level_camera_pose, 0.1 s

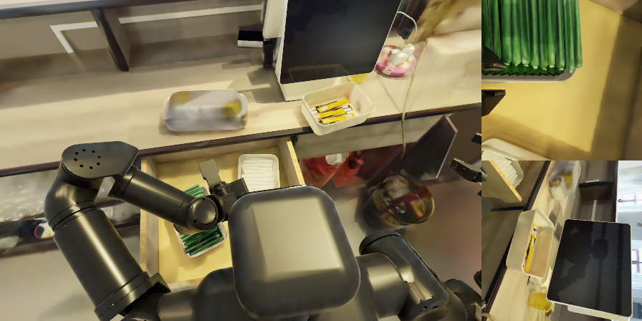R 544 545 355, -61 29 73, 76 -2 65, 105. L -84 832 299, -23 93 28, 90 9 43, 21. Camera 745, 0 87 50, 100 0 0
R636636339439529573576498565105 L479708325477593528590509543021

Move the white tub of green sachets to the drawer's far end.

L479711325477593528590509544019
